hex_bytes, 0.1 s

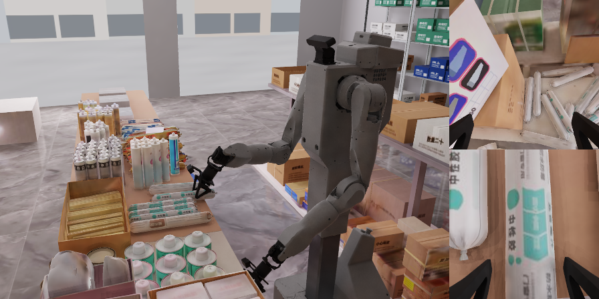R -132 836 1702, -56 82 -12, -22 0 98, 66. L 88 1172 1437, -69 63 -36, -33 17 93, 89. Base. Camera 874, 0 34 94, 100 0 0

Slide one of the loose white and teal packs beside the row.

7EF7E881E81C7DA80C3F280680780080080080001B800800800
